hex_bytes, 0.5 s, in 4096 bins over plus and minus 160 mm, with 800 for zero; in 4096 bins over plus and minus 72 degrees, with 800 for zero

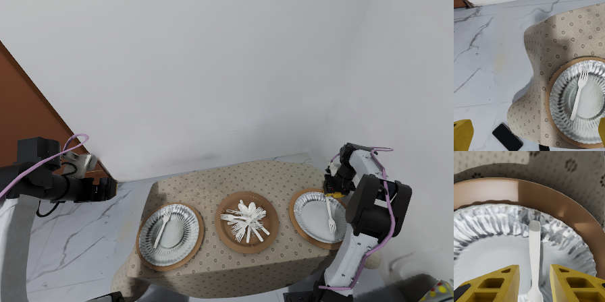R 427 721 422, -2 100 -5, 99 1 -15, 23. L -403 492 305, -4 88 46, 100 1 8, 94. Camera 795, -1 73 69, 100 2 0

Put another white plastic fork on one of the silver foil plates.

81F6987D57FA80285BC45800800800800800800000
